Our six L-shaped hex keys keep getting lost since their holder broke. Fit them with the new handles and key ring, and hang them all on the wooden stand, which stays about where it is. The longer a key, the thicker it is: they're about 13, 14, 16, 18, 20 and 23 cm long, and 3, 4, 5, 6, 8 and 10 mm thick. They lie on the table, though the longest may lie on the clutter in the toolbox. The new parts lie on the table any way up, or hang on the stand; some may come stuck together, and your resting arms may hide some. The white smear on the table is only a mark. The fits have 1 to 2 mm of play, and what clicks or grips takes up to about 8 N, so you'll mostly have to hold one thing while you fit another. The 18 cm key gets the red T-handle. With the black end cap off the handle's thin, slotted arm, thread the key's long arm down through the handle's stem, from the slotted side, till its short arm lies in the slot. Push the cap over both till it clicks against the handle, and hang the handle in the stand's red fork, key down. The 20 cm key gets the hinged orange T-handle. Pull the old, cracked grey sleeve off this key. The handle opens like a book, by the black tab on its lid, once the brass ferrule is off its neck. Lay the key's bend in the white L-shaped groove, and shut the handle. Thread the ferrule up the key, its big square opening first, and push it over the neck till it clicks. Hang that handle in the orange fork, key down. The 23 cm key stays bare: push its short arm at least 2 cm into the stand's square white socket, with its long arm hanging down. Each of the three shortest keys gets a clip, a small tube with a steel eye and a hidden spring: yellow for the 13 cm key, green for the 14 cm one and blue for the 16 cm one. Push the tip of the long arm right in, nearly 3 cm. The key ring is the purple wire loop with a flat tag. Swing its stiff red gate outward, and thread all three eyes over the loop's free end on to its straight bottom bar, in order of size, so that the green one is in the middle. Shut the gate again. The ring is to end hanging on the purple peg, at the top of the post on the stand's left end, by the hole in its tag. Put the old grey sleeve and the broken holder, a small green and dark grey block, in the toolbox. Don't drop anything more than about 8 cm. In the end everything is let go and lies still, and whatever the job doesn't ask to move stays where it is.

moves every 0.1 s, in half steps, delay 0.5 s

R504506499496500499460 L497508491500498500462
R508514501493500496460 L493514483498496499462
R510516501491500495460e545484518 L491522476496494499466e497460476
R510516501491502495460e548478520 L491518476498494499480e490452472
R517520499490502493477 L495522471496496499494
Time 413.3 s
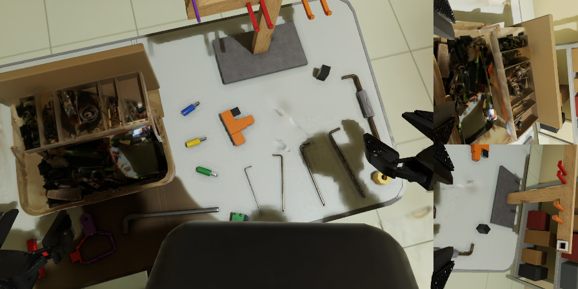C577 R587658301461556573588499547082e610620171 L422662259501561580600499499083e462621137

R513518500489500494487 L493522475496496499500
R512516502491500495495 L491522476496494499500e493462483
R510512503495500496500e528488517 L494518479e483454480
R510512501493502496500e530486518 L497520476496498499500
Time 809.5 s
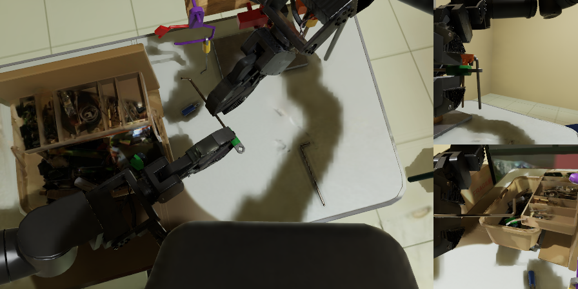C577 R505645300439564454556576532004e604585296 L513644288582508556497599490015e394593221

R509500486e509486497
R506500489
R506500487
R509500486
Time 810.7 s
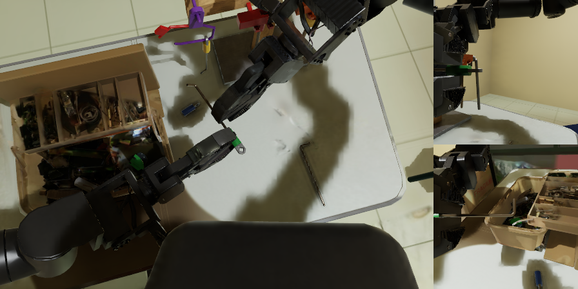C577 R508644296438564455556576532004e609583294 L513644288582508556497599490015e394593221

R501500496500498500516 L497502501
R503500497500498500516
R501500496500498500513
R500500500500500500506 L506496494
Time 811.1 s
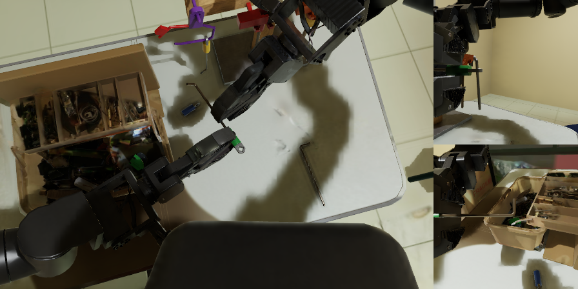C577 R507644297438564455556576532004e609583294 L513644288582508556497599490015e394593221

L506496495
L503498497
hold
hold
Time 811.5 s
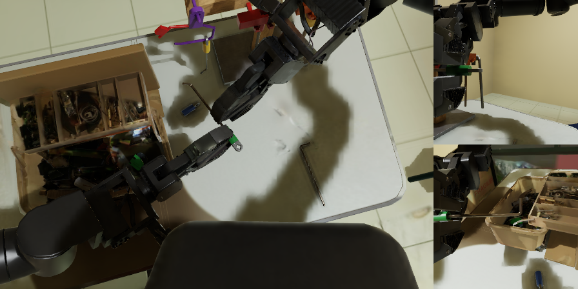C577 R508644296438564455556576532015e609583294 L512645289581509557497599490015e394593220

R505494506 L489494501499496497490
R510490509 L479492502497494495490
R511486512 L472492502496492492490
R513486512 L470492503495492494490
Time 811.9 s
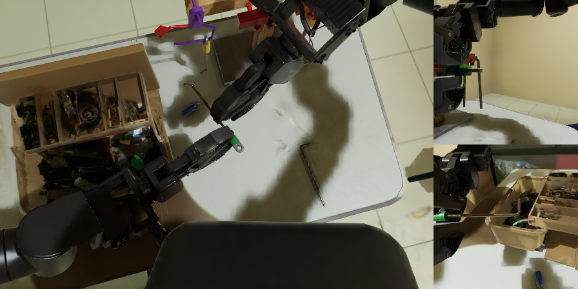C577 R508644296438564455556576532019e609583294 L512645289582508557497599490015e394593220

R513486512 L470492501494492494490
R513488512 L470492503495492494490
R513488512 L470492503495492494490
R512492510e504480499 L478494503495494494490
R506492514506506495527e508474496 L479492506496494492490
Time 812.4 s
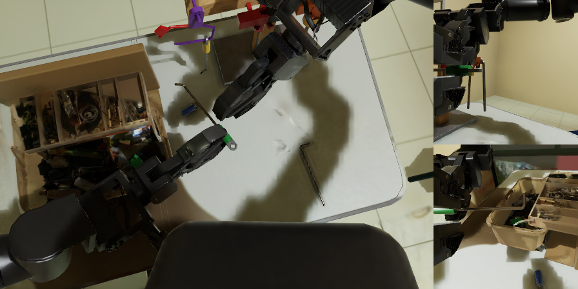C577 R509643297438564454556577532019e609582293 L509643289580506560501599488015e393592216

R502494520511508493527 L476492509496492492490
R498492518512506495522 L470492514494490492490
R497492516510506495509 L472490514495490490490
R496490518510508495500 L472490516497490491490
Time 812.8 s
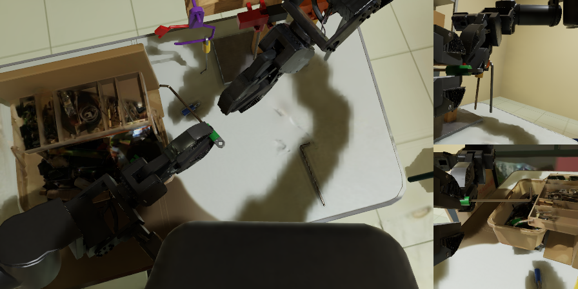C577 R511640299438564454555577532019e610580293 L503641290577505564506599485015e392591210

R500494515509506497500 L477494512496492492490
R498494514509506497500 L484496518497492491490
R495494517513508494500 L488494525497492489490
R492492518513508494500e506474494 L491496529495492488490
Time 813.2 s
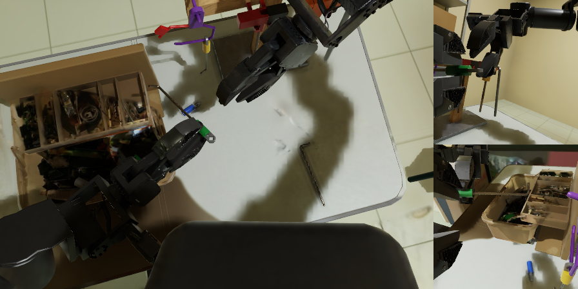C577 R511638302439569461560572534044e612577292 L498639291574503568513598482015e391590207

R493492517513508494500 L491496529496492486490
R495494515512508495500 L493498523497492489490e503514511
R495494515512506495500 L498500525497494489490e504516514
R495496517513508494500 L500500527495494488490
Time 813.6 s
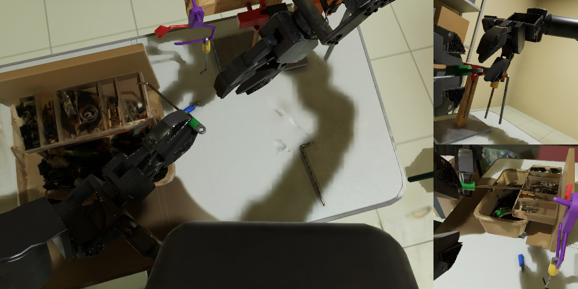C577 R511637306439573470564568536045e613574291 L494637295569499572521596481015e391590206

R492492518513508494500 L501500530496494486490
R493492515513508494500 L504500528498492487490
R495494517513508494500 L504502528498494487490
R492492518513508494500 L504502528494494486490
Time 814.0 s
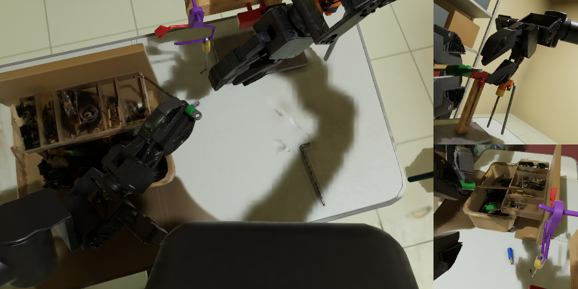C577 R509636309440578480568562538045e615570290 L493636300565495576531593480015e392592210

R491492522514510494500 L503502530493492483490
R489490522517510493500 L507502530495492482490
R492492518515510492500 L507504525497494484490
R490490520515510492500 L508506521495496482490
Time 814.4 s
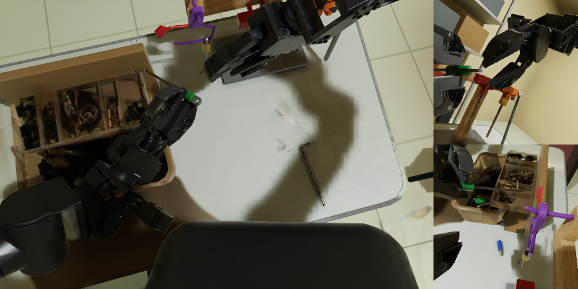C577 R508635313443582490573555539045e615568289 L493636306560490579541589480015e393595215

R490488524517510493500 L508508521492496479490
R488488525519510492500 L510510522492494481490
R490490518514508494500e492506506 L508506515494496486490e512526510
R489490515514508494500e491508508 L507508511495496484490e513528506
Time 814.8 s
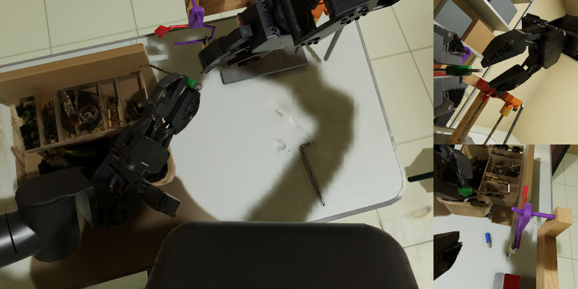C577 R506633318447585503579548539045e615566289 L494636312554486583552583480015e396598222

R491492522514512494500 L504512514492494481490
R486488523517512493500 L508514515492494481490
R490490518514508494500 L507510511494496486490
R490490518514508494500 L503512509494494486490
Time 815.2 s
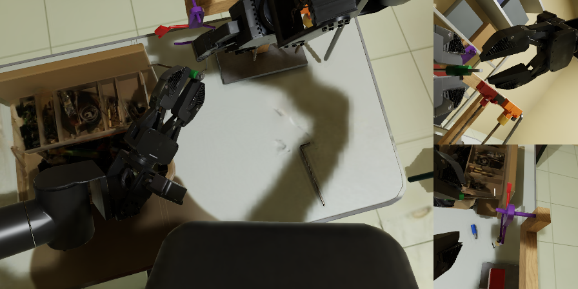C577 R504631323453587517584538538045e613564290 L495637316549483585563574478015e399602227

R492490525515510492500 L498514514493490483490
R488490524518510491500e472504514 L500518515492488481490
R492494518514508494500e479508512 L501514511494492486490
R489494513512508495500 L499514510494492487490
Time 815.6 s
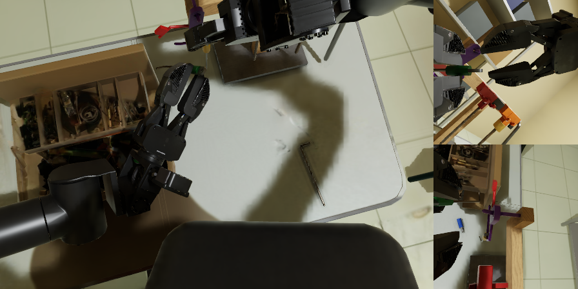C577 R502630327459586530589530535045e610564291 L496639319544481588573565477015e401607229

R491490522515512492500 L492516512494486486490
R488490524518512491500 L494520513492484485490
R492494518513508494500 L497516510494490487490
R496498507505504497500 L492516512494488487490e516528497
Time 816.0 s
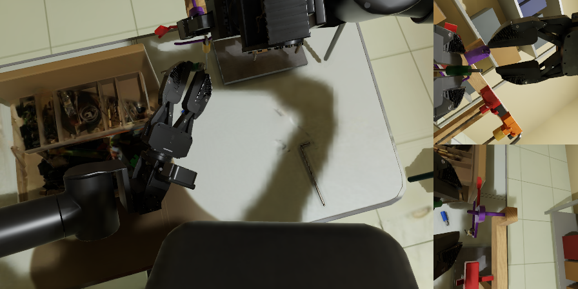C577 R501628332466584542592522531045e606563293 L496641321536480591581554480015e405611231

L487520515492482485490e520534496
L488524513490480484490
L489524513492482487490
L488522513493484489490
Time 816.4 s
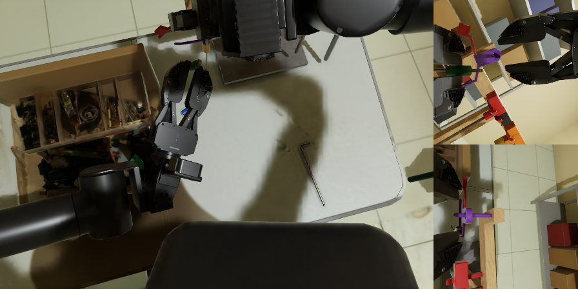C577 R498626336473580553595514526045e600563295 L495644324526482595588545485015e408616233

L488520513493484489490
L491516510495486490490
L493514508494488492490e519528487
Re499486497 L491514508494488492490e516530482
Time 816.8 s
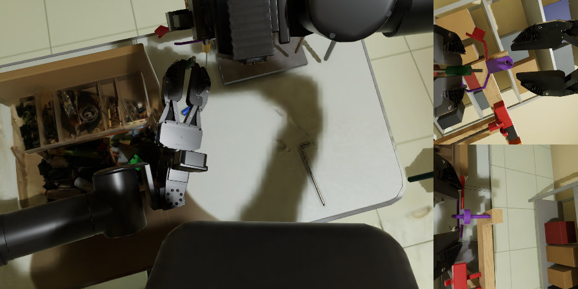C577 R498626337474580555596513526045e599563296 L492647326512485598593536494015e412621233

Re497484497 L489514507494488492490
L491514508496490492490
R499502496 L494512506497492495490
L494512505495492494490
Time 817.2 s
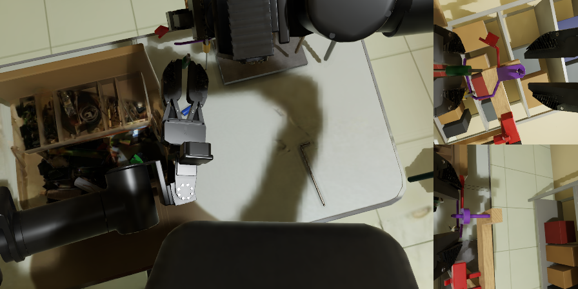C577 R498626337475580555596513525045e599562296 L490651329501488599596529503015e416625234

L496508505497494495490e512520483
L496508505497494497490e513524479
L493510502497494497490
L494508505497494495490
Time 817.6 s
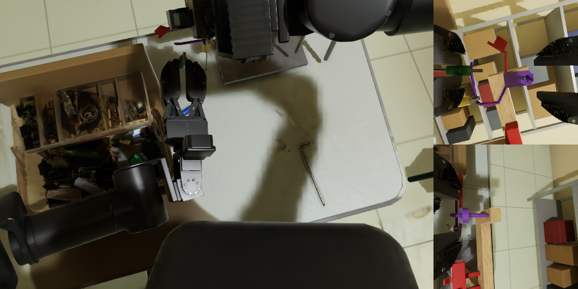C577 R498625337475580555596513525045e599561295 L488653330493492599597524509015e419629232

L494510505497492495490
L496508505497492495490
L496508505497494495490e516520482
L494508505497494495490e516522478
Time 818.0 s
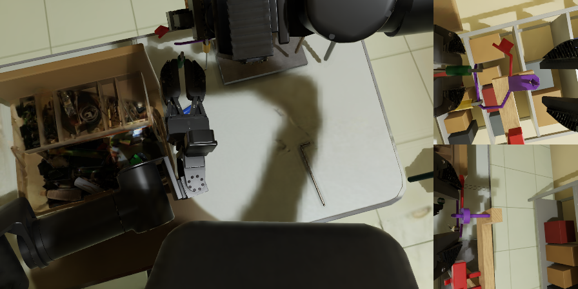C577 R498626337475580555596513525045e599561295 L487655331488494599597522513015e421632230

L491512501495492494490
L494510505497492495490
Re497490497 L496508505497496497490
Re497490497 L499506502
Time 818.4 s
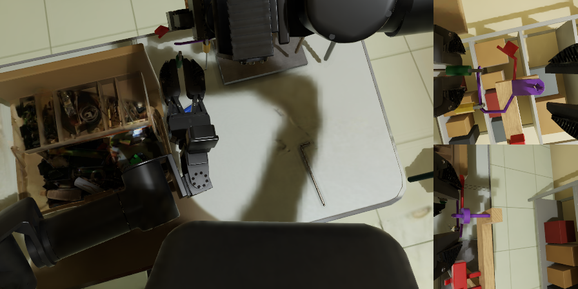C577 R498626337475580555596513525045e599561295 L486656332483496598597518517015e423634230

Le506510487
Le506510487
hold
hold
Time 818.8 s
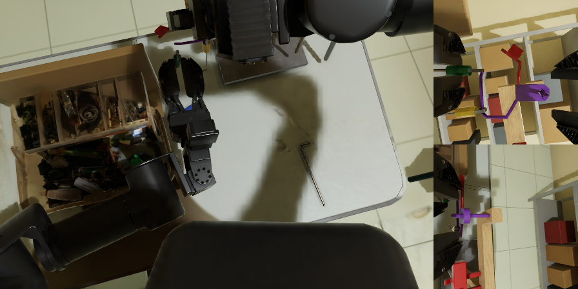C577 R498626337475580555596513525045e599560295 L485657333479498598596516521015e426637228

hold
hold
hold
hold
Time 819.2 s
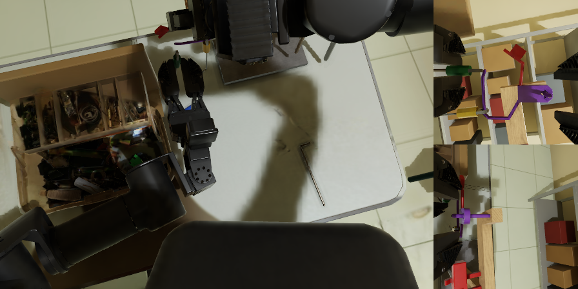C577 R498626337475580555596513525045e598560295 L484658333478499598596515522015e426638226

hold
hold
R498512506
R497520510502498501500
R498524512
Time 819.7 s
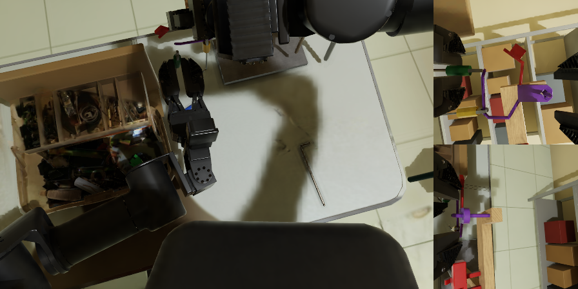C577 R498626337475580555596513525045e598559295 L485658333478499598596515521015e426638226

R498522512
R496518513 Le507512483
R496518513 Le510514482
R499512510 L497502497
R501506504502502501460
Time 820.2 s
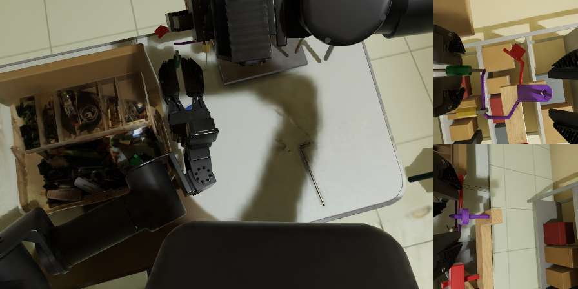C577 R497628338474579555596513526045e598560296 L485658333478499598596515521015e426639226

R501502503502502501460
R503504499500500500463
R500502500500500500475
R500502500500500500475
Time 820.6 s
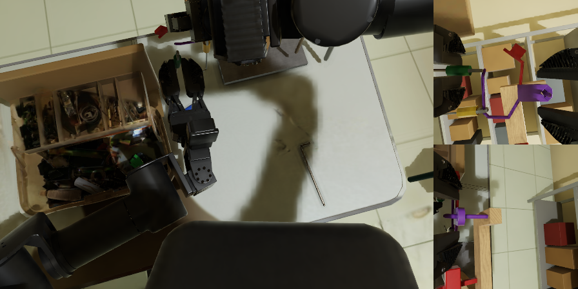C577 R497631340474579555596513526045e597562296 L485658333478499598596515521015e427640224

R500502500499500497475
R502502501500500494490 L498498508502498501490
R502502501502500492490 L496498511502496501490
R502502501502500492490 L498496514
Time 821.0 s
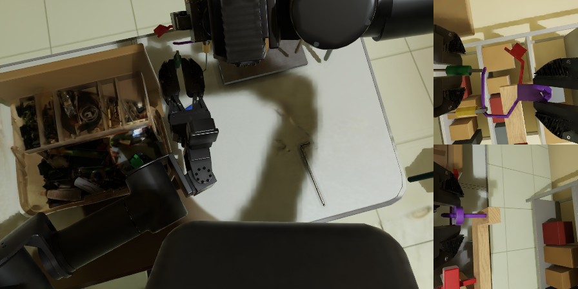C577 R497631340474578556596514526026e596562296 L485658333478499598597515521015e427640224

R502502501501500492490 L498494514502496501490e516512495
R503502499500500494490 L497496510e516512490
R502502501502500494490 L498500506
R502502501502500494490 L498500508502498501490
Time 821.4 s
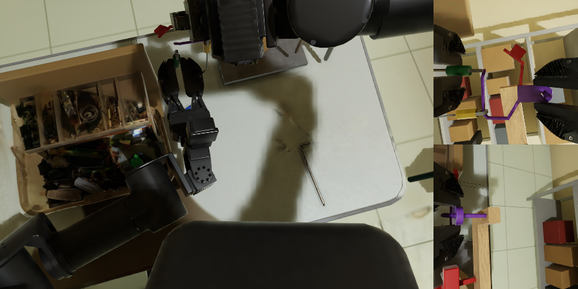C577 R497631340476579556596511526026e595562297 L484658334478499597596516522015e428640224

R502502501502500492490 L499498510
R502502501502500492490 L499496510503496499490
R502502501500500494490 L498494512e515510499
R502502501500500494490 L499496510e514510494
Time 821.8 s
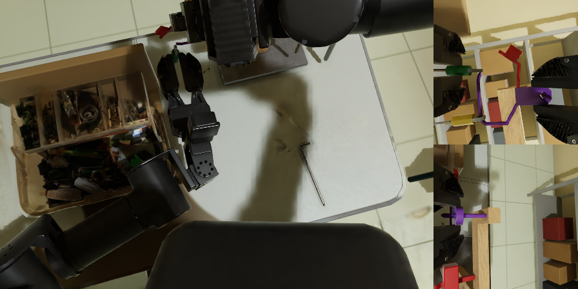C577 R497631340479579557596507526026e593560297 L483657336476498597596516524015e430642224

R504502501504502489490 L503502505
R504502501505502485490 L508504502
R504502501502500488490 L508502502
Re487478494 L508502502
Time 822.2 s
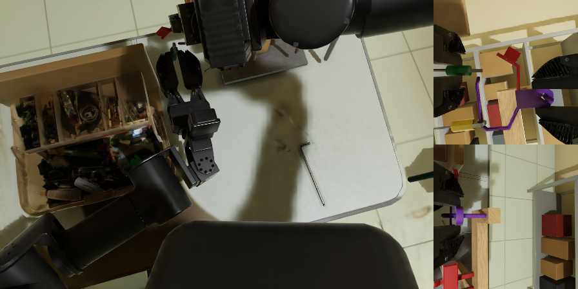C577 R497631340483579558597502526026e591559297 L483657337474497597595516526015e431642224

Re494478494 L510502501
L510502501
L506502502e512508495
Le510506495
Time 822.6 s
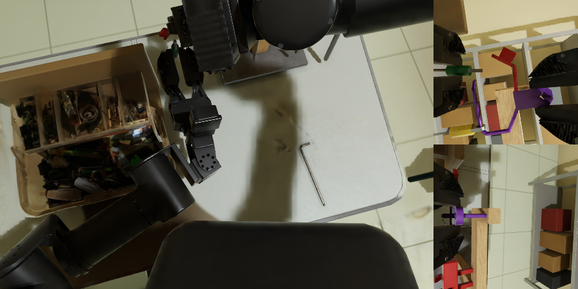C577 R497631340489579560597494525026e587558297 L483657339474496596595515527015e433644224

hold
hold
hold
L503500497493498502490
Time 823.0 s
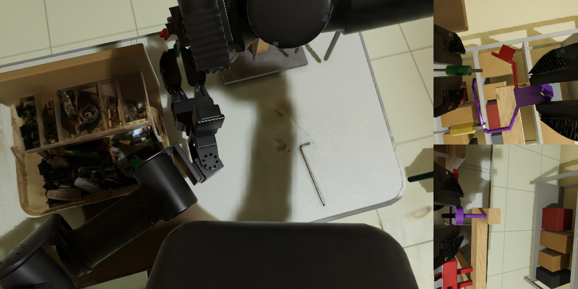C577 R497631340490579560596493526026e585555297 L485657339474496596595515527015e434644224

L504502493484496503490
L509496499489498501490
L510496503
L506500502
L506502502e514510490
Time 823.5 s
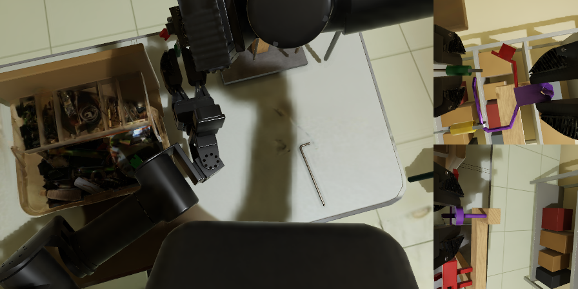C577 R497631340490579560596493526026e585555297 L485658339473497596595516527015e435645223

L508504502e516510490
L506506500
L506502502
L508502502501500496490
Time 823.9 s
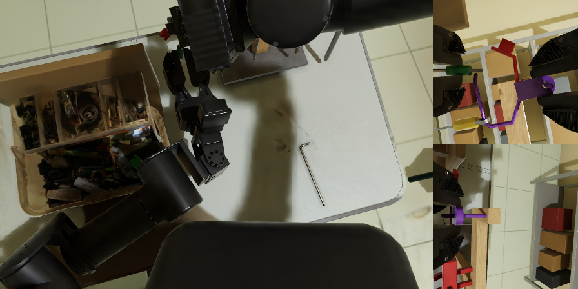C577 R497631340490579560596493526026e585555297 L486658338472503596594519527015e436645224

L510502503
L508502502
L508502502501500496490
L510502503502500494490
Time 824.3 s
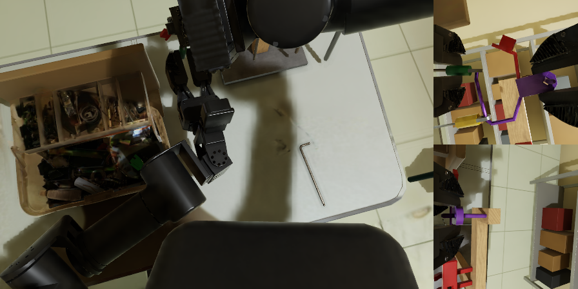C577 R497631340490579560596493526026e585555297 L487658339472503596594519527015e438646223

L510502503502500494490
L508502502502500494490
L508500502502500492490e515508492
L510500501503500490490
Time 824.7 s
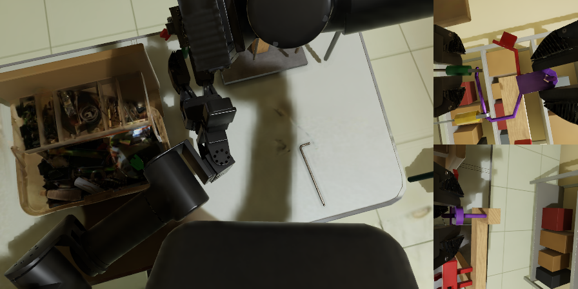C577 R497631340490579560596493526026e585555297 L489659339472503596595517527015e440646223

L510500501503500490490
L511498504503500490490
L510498503503500490490
L510498503503502490490
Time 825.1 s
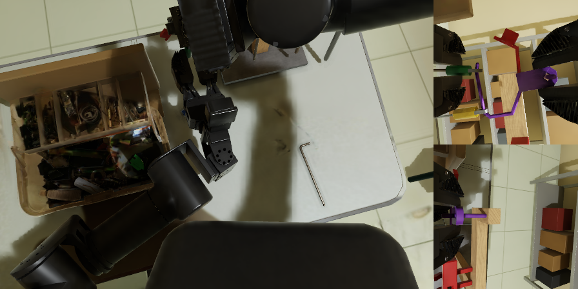C577 R497631340490579560596493526026e585555297 L490659340472503596595513527015e442647224

L510500501501502490490
L510500501501500490490
L512498502502500492490
L511498504
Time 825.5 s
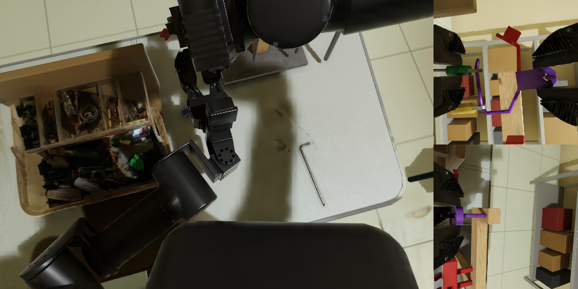C577 R497631340490579560596493526026e585555297 L492659340472503596596506528015e444648223

L510498503
L510498503501500496490
L510498503
L512500502e502496513
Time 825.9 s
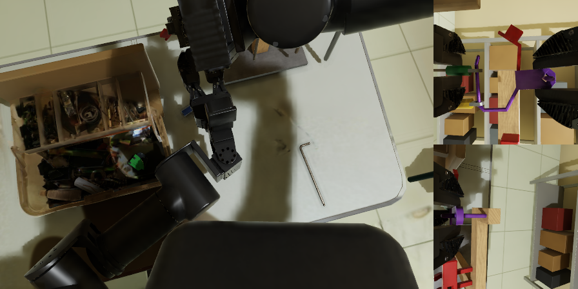C577 R497631340490579560596493526026e585555297 L494659341473503596596500527015e446649222

L510500501e500494515
L511498504
L508498502
L504498501
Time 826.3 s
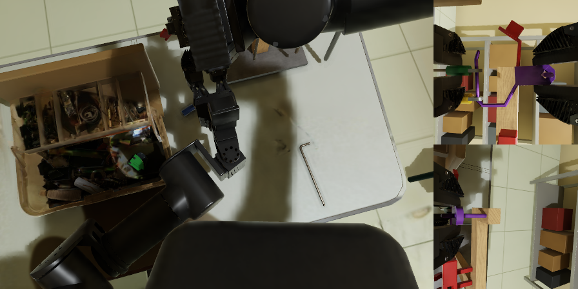C577 R497631340490579560596493526026e585555297 L496659341473503596596498527015e448649223

hold
hold
hold
hold
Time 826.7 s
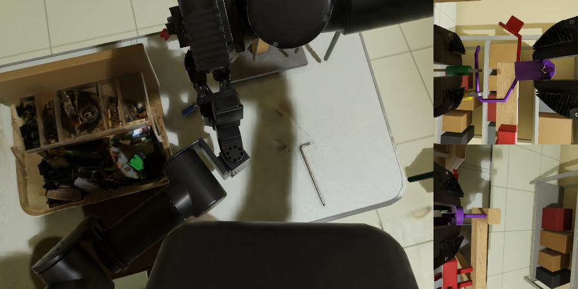C577 R497631340490579560596493526026e585555297 L498659342473503596596497528015e448649225

hold
L501500498501500498514
L501500498501500498510
L500500500501500498508
L500502500
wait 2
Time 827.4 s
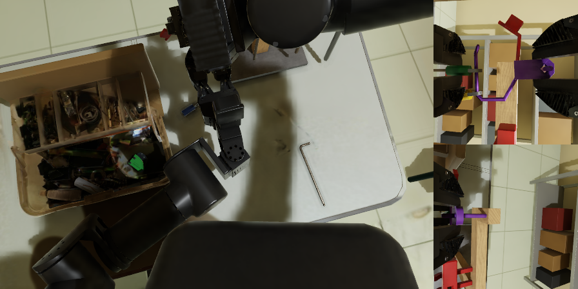C577 R497631340490579560596493526026e585555297 L498659342473503596596497527015e449649225

hold
L504500489
L507500477
L507500479
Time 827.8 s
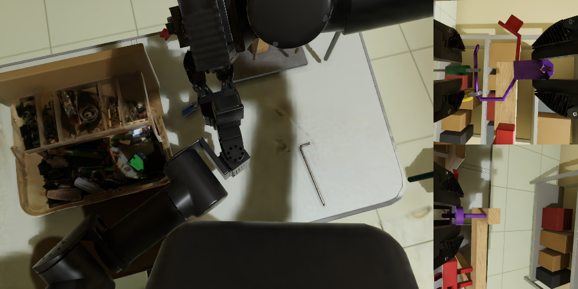C577 R497631340490579560596493526026e585555297 L498659342473503596596496527023e449649225

L505502478
Re495484494 L503500476
Re495482494 L505502477
L504502480
